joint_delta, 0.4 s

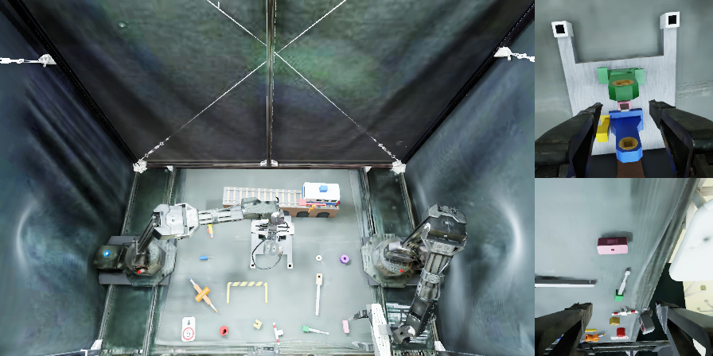R joints 77 -10 47 -45 51 -74, -247 -286 101, -4 56 -83, -100 -2 3, 61. L joints 12 30 -20 -13 82 106, 63 -12 105, -22 2 -98, 5 100 1, 44. Camera -228 7 1228, 44 0 -90, 0 -100 0

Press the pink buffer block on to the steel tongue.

R509512537511461502501 L499493497500500496501
